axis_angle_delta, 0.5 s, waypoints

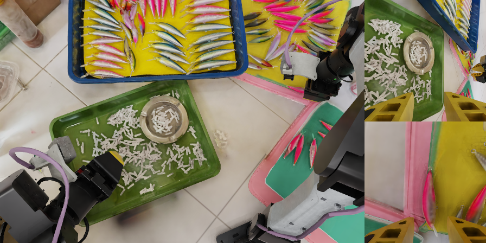R 265 -405 38, 3 6 -100, 79 -61 -1, 31. L 261 83 157, 49 -64 -59, 2 -67 74, 29. Camera 144 -16 768, 21 -9 -97, -39 -92 0

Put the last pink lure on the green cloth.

right position: 0.3 0.9 -3.0; rotation: 0.31 0.16 0.94 0.7; gripper: 3.2
left position: 0.0 0.0 0.0; rotation: -0.48 0.69 0.55 0.1; gripper: 2.9
